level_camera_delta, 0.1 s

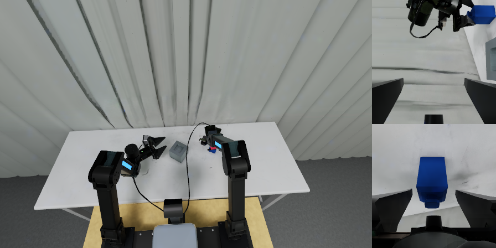R 177 929 591, 19 87 45, -92 0 39, 72. L -123 793 517, 82 1 57, 0 100 -2, 84. Camera 1002, 0 77 64, 100 0 0

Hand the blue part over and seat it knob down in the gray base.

R505510504500500498499 L500500500500500500500
